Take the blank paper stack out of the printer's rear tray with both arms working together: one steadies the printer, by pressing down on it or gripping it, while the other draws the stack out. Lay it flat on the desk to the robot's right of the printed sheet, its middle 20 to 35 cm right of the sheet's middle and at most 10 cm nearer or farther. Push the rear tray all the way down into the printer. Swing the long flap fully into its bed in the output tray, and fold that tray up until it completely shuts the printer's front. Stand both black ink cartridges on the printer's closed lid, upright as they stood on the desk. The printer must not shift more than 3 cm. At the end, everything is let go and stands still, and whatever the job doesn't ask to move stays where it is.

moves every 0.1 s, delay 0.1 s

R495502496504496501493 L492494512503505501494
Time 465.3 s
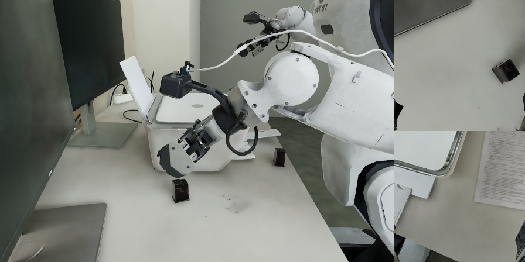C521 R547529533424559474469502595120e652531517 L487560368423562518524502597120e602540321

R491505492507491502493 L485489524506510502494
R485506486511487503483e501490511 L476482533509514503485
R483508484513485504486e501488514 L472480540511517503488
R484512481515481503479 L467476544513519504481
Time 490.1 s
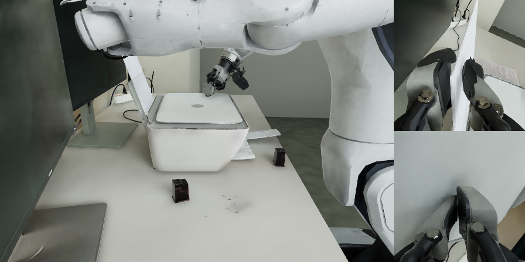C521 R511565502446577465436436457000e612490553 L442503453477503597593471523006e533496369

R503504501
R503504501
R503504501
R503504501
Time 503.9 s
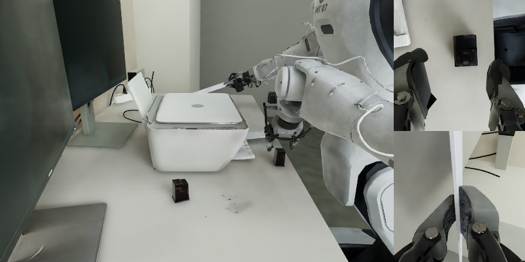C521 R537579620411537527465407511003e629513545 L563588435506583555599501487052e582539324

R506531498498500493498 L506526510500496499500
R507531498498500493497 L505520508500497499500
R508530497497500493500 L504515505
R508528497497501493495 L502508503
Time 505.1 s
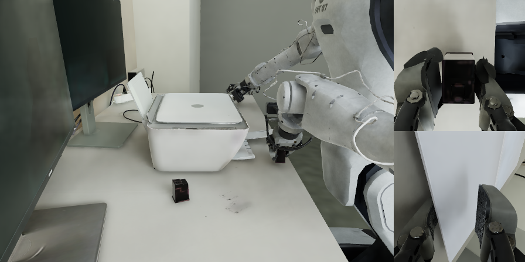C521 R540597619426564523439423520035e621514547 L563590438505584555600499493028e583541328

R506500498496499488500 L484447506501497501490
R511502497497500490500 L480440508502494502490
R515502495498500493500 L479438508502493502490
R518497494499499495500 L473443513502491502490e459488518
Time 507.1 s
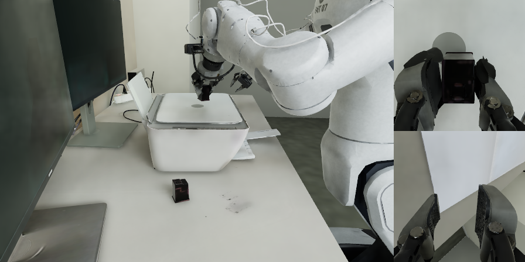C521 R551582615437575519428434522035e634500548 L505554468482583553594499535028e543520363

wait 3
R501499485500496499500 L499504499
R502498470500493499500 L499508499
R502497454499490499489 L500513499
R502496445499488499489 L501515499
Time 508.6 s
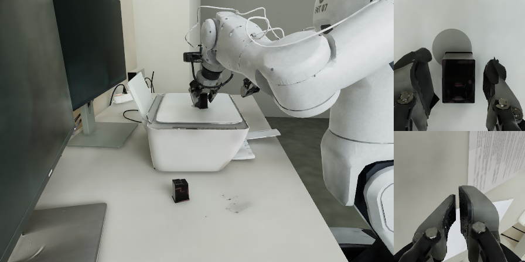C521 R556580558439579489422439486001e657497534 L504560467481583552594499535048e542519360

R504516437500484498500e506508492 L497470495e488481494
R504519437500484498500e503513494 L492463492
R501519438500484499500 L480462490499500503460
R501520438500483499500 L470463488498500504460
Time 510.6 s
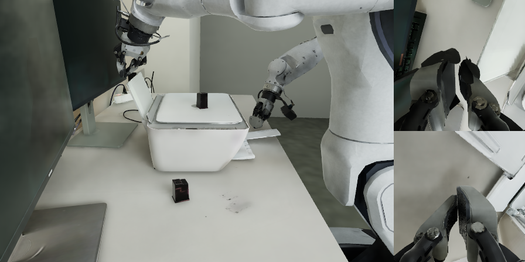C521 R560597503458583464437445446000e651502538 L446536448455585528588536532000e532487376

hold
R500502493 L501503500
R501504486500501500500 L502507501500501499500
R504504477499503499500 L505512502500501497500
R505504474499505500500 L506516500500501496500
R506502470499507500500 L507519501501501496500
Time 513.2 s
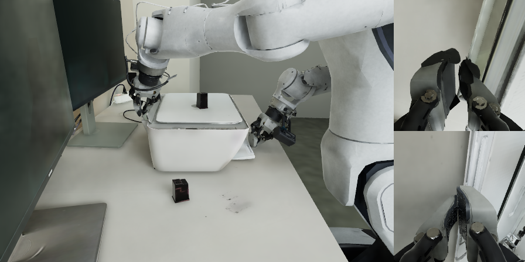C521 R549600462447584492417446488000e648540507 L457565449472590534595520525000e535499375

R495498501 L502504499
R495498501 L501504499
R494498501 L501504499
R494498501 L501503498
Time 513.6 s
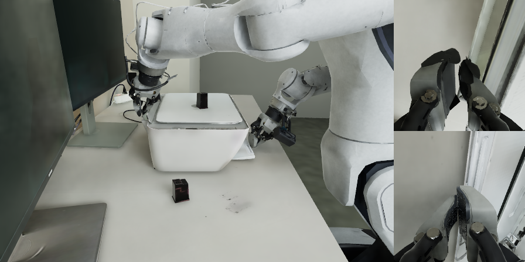C521 R549600462447584492417446488000e648540507 L457565449472589535595520525000e535499375

R495498501 L502503498
R495498501 L502503498
R494498501 L502503499
R494498501 L502503499
R495498501 L502503499
R495498501 L501503499
R497495501500502503500 L497492499499499500500
R500492502499501504500 L493481498499499501500
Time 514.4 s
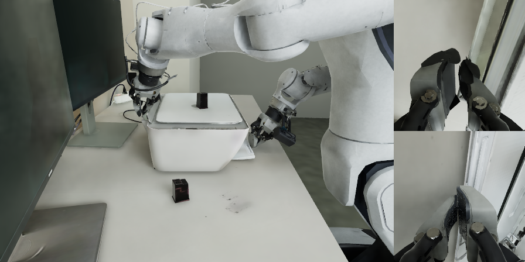C521 R549600462446584492417445488000e649539509 L457565449472590534595520525000e534499375

R503488503499500508540 L491471494500499502500
R506487504499498511540e504477533 L491464490501499503500
R510489502498496513540e504470540 L498470476502499501514
R509488503497495516540 L506476466502500500511
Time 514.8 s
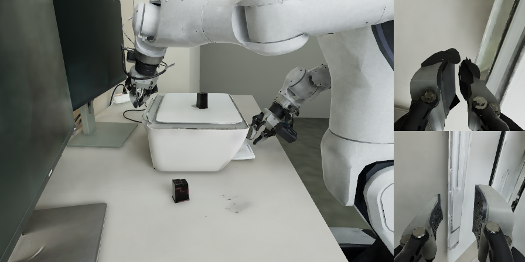C521 R548593463431572490429431490042e650532517 L456555444471590533594521526002e534497367

R508490502497495516540 L514487452502500498520
R507492504498496516540 L522494447503501496513
R503494503497497517540 L525497442503501495520
R502496503497497516532e492491515 L525496442503501496514
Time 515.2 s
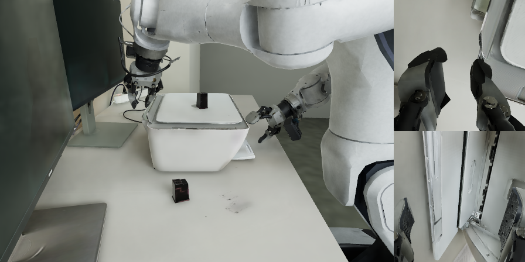C521 R548587464415549482451413491102e650523527 L464553422476591535595515526027e536499344

R500498502497498515517e489498512 L524496441503501496520
R497498501498497515505 L524497441503501495514
R495500501498498513500 L524501444503501496520
R494502501498499511500 L524504448503501497514
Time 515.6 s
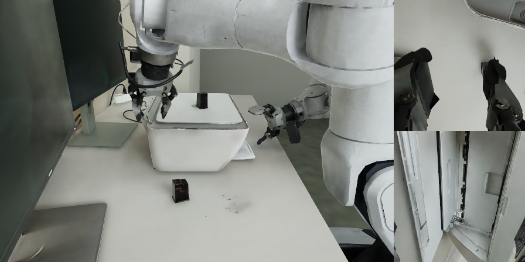C521 R546585465407528477472404495118e648522530 L475553398484591539597507525052e545501323

R493504501498499508500e491510500 L525518461502501497511
R492505501499500504500e488509502 L524528472502500497505
R491504500 L525541487502501497500
R491502499500500501500 L523549494501500497500
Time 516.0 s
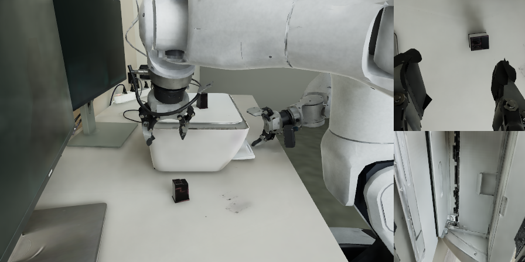C521 R543586465405520477480402496118e645525529 L484562386487590542597503524062e555503312

R492501499 L522546500
R493500500500499501500e490503505 L518538500
R495495500500499502500e489501507 L509518501
R496492500500500503500 L503504501
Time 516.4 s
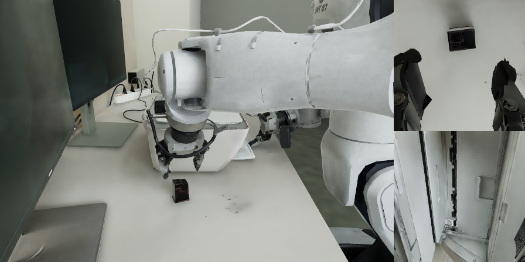C521 R540586465405519476481402497119e643527529 L492579385490590542597500524063e559508310

R496486501499501505500 L498496501
R496480501498500506500 L497496501
R494475501498500506500e493495509 L497496501
R492473501499500506500e492495510 L498497501
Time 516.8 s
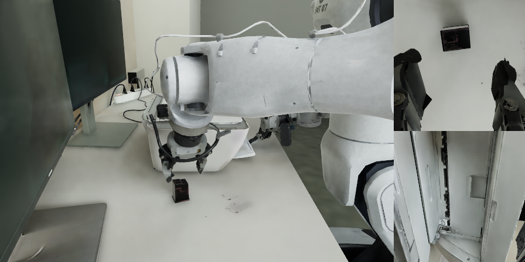C521 R540582465404515476485401498121e642526531 L492580385490590542597499524063e560508310

R488473500499500505500 L498498500
R488475500 L499498500
R486477500
R485479500
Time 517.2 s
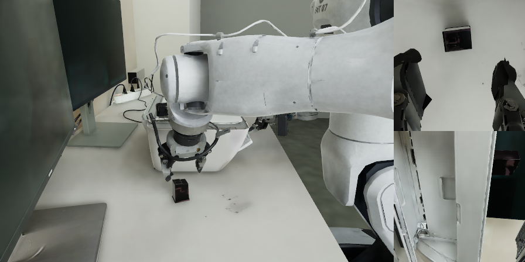C521 R535571465403510476490401499120e638524535 L492580386490590542597500524063e560508310

R485481500
R486483500e488499507
R488487500e488499506
R490490500
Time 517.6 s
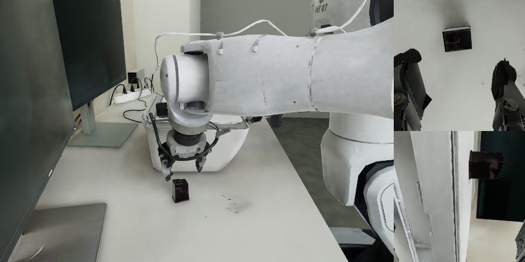C521 R530565465403510476490401499120e636524536 L492580386490590542597500524063e560508310

R492493500
R493494500
R494495500
R496496499
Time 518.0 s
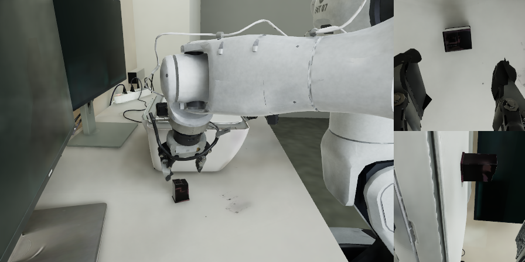C521 R528564465403510476490401499120e634524537 L492580386490590542597500524063e560508310

R496496500
R497497500e495500502
R497496500
R497496500
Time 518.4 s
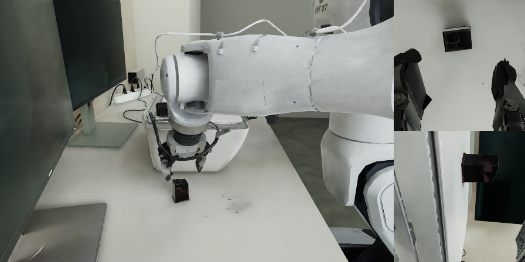C521 R528564465404511476489401499121e633524538 L492580386490590542597500524063e560508310

R497496500
R497496500
R497496500
R497496500
R497496501
R497496501
R497496500
R497496500
R497496500
R503496502 L499507502500499499500
R509496504 L498514504500497499500
R514496510500499500500 L498522507500495500500
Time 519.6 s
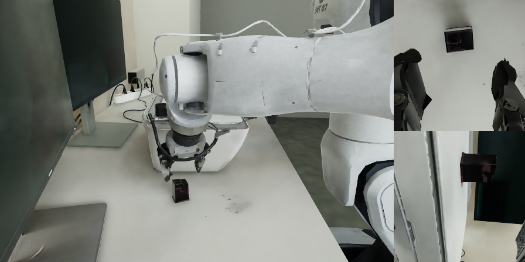C521 R529563466403509476491400499120e632520540 L491581386488590542596500526063e559509311

R517500514501498498500 L500528508500494499500
R517500522502496497500 L501530509500494498495
R517498528502494496500 L500530508500494499495
R515496534503492495500 L501525507500495499500
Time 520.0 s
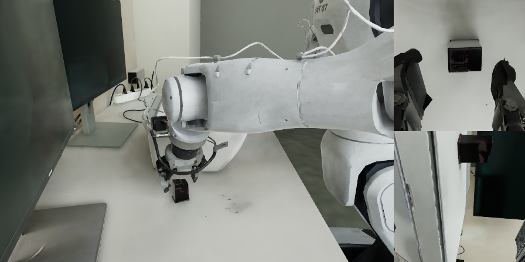C521 R535561475405512472488401498120e621503547 L489591389484590541594501535059e559513314

R514497537503491493500 L502521505500496499500
R513498535504490493500 L502513504
R514500533505489493500 L503508502
R511499531504492494500 L502505501500500499460
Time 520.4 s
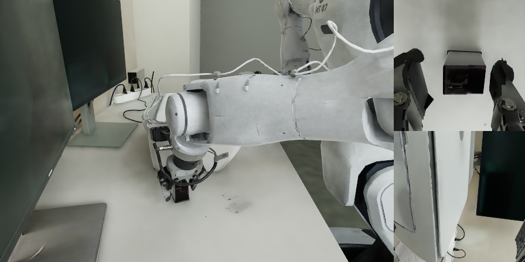C521 R539559489409519463481402495120e597477552 L489596391483590541592500538059e559516316

R507497529504494496500 L502504500500500499460
R500494518 L502501501500500499460
R496496508 L501498501500500499465
Re511502502 L499489501500500500465
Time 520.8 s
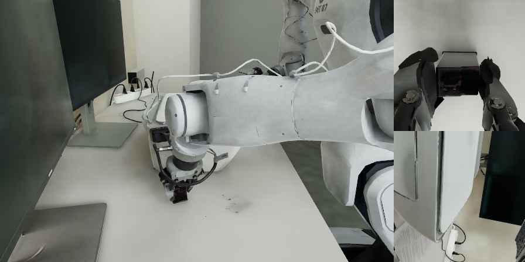C521 R542558498413525458477403490120e601465550 L489596391484590540592499539036e558516316

Re513503502 L496480502500501500465
L490465503
L488456504
L484448505e492490501
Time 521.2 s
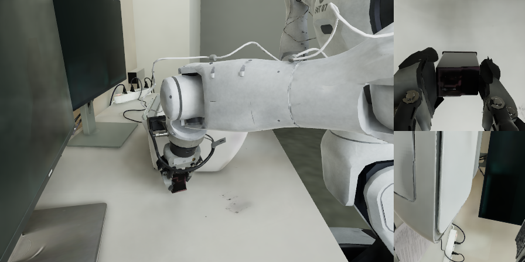C521 R541558498413525458477403490120e604466551 L487584391485590540592498539036e556513316

L483444505e490490503
Re513502501 L485444511
Re514503501 L489446516
R498499501 L500456525
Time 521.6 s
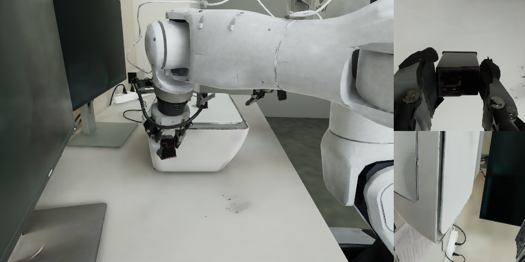C521 R542558497413525457477403490120e605466551 L482565393485590540592498539036e553509317

L509465533
L523477544
L530483550e487493515
Re511502501 L534490552e486493517
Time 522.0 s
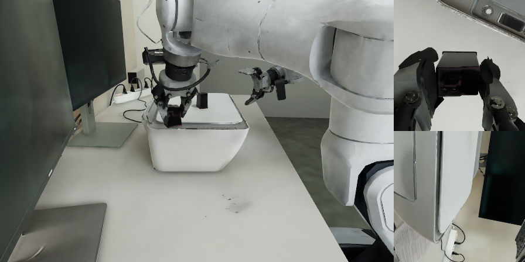C521 R541558498413525458477403490120e607466551 L489551410484590540592499540036e547506323

Re512502501 L533494550
R499498501 L532500547
L530503545
L527507540e488496523
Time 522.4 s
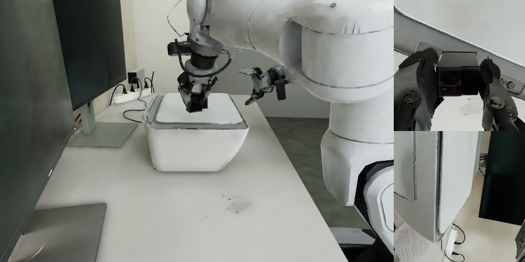C521 R541558498413525458478403490120e609467551 L500550429483590540592499539036e542505331

L526509537e489494522
Re510503500 L520509529
Re511503500 L518508525
L510505514
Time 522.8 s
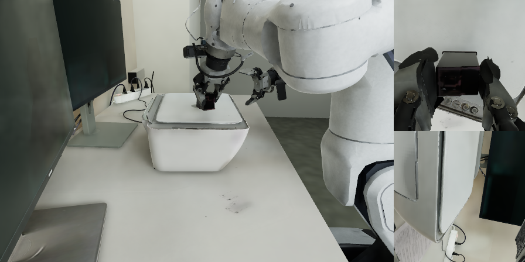C521 R542558498413525458477403490120e611467551 L509553441484590540592499539036e538505339

L504503505e498496503
Le498495499
hold
hold
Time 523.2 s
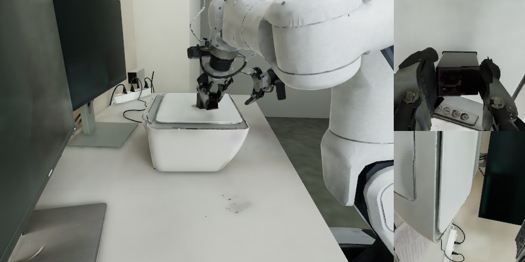C521 R542558498413525458477403490120e612467551 L510553443484590541593499538036e538504341

hold
hold
hold
hold
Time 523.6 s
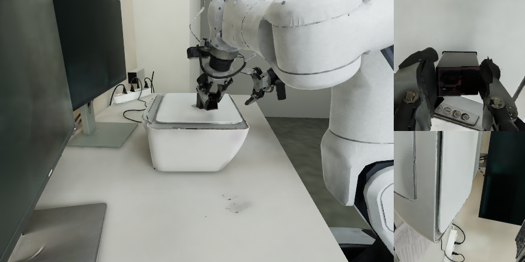C521 R542558498413525457477403490120e612467551 L510554443484590541592499538036e538504341

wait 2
L500504500
L500508500
L501511500
L501513499
L501511500e499496498
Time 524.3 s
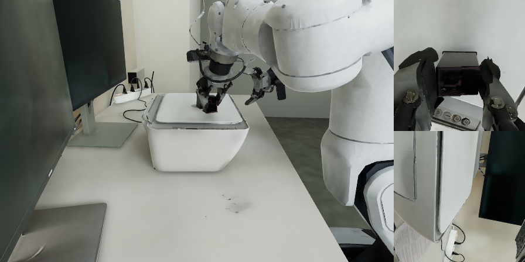C521 R542558498413525457477403490120e612467551 L510557443484590541592499538036e538505341

L501510499e498494498
L499505498
L499503499
L500503499500499500524
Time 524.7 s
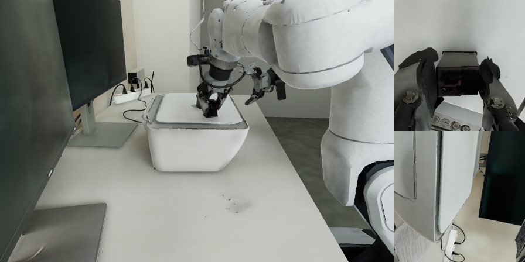C521 R542558498413525457477403490120e612467551 L510559443484590541593499538036e538504340

L500502499499499500524
L501497498499500500520
L501490498
L502479496
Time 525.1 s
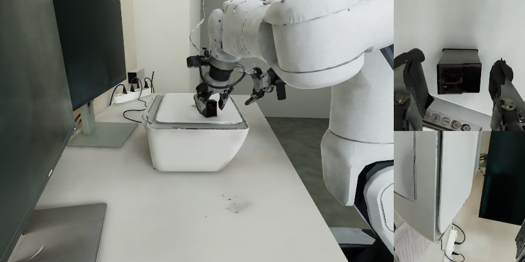C521 R542558498413525457477403490120e612467551 L510559442484590540592499539058e538503340

L501470494e496481492
L502464486501500501513e498476484
L502462477500501502513
L504466468500501501540
